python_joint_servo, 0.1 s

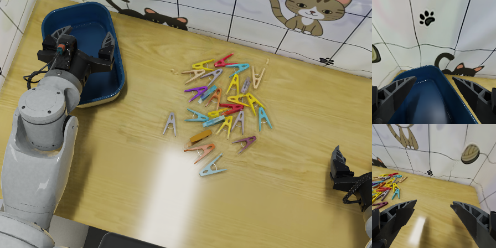R joints -118 -78 124 -133 -2 49 49, 358 -308 118, 77 21 -60, 27 -96 1, 79. L joints 106 -79 -100 -127 -17 48 5, 451 299 123, 88 9 -47, 10 -99 1, 79. Camera 103 -20 1035, 23 7 -97, 28 -96 0
right.servo_j([-2.052, -1.359, 2.164, -2.330, -0.040, 0.862, 0.851])
right.gripper.move(0.079)
left.servo_j([1.856, -1.373, -1.751, -2.214, -0.301, 0.837, 0.092])
left.gripper.move(0.079)

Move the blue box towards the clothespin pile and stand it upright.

left.servo_j([1.803, -1.392, -1.649, -2.183, -0.361, 0.835, 0.300])
